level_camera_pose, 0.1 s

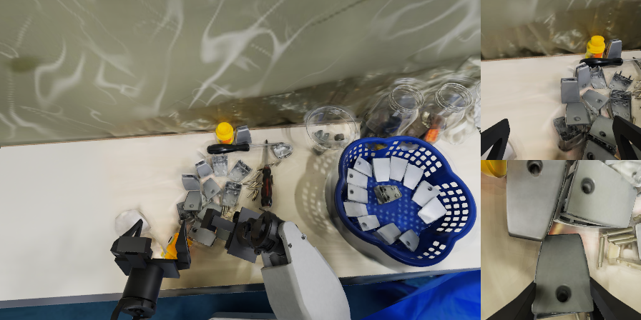R -30 657 92, -39 91 13, 31 0 95, 40. L -172 533 92, 4 36 93, 100 0 -5, 89. Camera 677, -2 91 41, 100 2 0
R493664273461591513531500595040 L457633273504536593600500495089

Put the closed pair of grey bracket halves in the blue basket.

R496659272454587516531499595025
